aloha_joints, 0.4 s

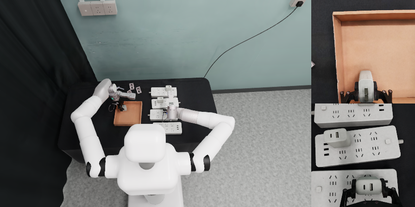R joints 77 44 -99 -108 127 9 -65, 470 -156 71, 52 -1 -85, -7 -100 -3, 48. L joints -91 25 126 -48 -41 8 -62, 539 200 41, -2 -21 -98, -100 6 0, 28. Camera -197 -34 1317, 51 -2 -86, -5 -100 -1
[-1.592, 0.433, 2.194, -0.842, -0.721, 0.141, -1.076, 0.39, 1.343, 0.763, -1.726, -1.878, 2.222, 0.157, -1.133, 0.68]

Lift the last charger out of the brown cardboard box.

[-1.594, 0.434, 2.194, -0.842, -0.721, 0.142, -1.076, 0.00, 1.355, 0.760, -1.746, -1.875, 2.231, 0.153, -1.125, 0.14]
